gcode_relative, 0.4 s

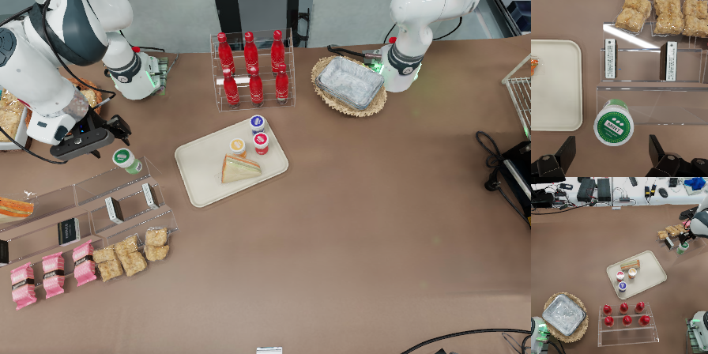R 435 106 280, 0 0 -100, 39 -92 0, 80. Camera 818 540 949, -38 -3 -92, 4 100 -4

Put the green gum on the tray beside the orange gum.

G91 G1 X-0.9 Y-0.3 Z-26.1
